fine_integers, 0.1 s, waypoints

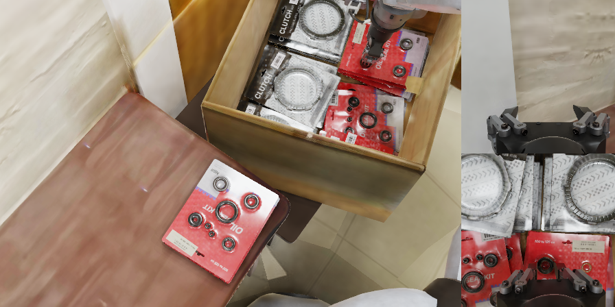R 431 -578 -123, 4 -6 -100, 59 -81 7, 27. L 421 341 152, 94 -23 -27, -24 -97 1, 90. Camera 148 32 857, 28 -22 -94, -61 -79 0
43092,-57806,-12336,29211,9521,382,2729,42051,34081,15194,23688,-2712,17990,8980

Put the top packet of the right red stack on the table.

43150,-57841,-10351,29351,9511,187,1340,42051,34081,15194,23688,-2712,17990,8980
